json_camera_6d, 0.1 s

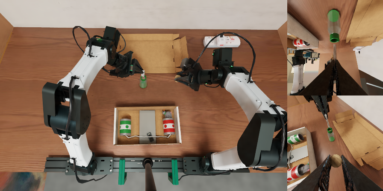R 154 -81 703, -77 -6 63, 33 -89 32, 26. L -10 -107 706, 75 24 62, 9 -96 27, 6. Camera 790, 1 -32 -95
{"right": {"position": [0.154, -0.081, 0.703], "rotation": [-0.544, -0.455, -0.705, 0.327, -0.889, 0.321], "gripper": 0.026}, "left": {"position": [-0.010, -0.107, 0.706], "rotation": [-0.661, 0.149, 0.736, 0.087, -0.958, 0.272], "gripper": 0.006}}

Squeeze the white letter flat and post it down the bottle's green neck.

{"right": {"position": [0.150, -0.084, 0.693], "rotation": [-0.527, -0.450, -0.721, 0.325, -0.891, 0.318], "gripper": 0.015}, "left": {"position": [-0.010, -0.107, 0.706], "rotation": [-0.661, 0.147, 0.736, 0.088, -0.959, 0.271], "gripper": 0.000}}
